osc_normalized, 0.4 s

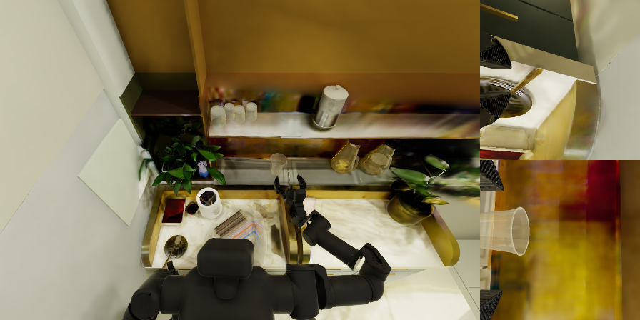R 569 -295 312, 100 9 1, 9 -100 0, 105. L 184 319 37, 67 42 -61, 57 22 79, 28. Camera -99 -36 1255, 63 -1 -77, -1 -100 0

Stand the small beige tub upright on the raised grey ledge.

[0.000, 0.000, 0.000, 0.000, 0.000, 0.000, -1.00, -0.038, -0.041, 0.130, -0.003, 0.000, 0.002, 0.46]
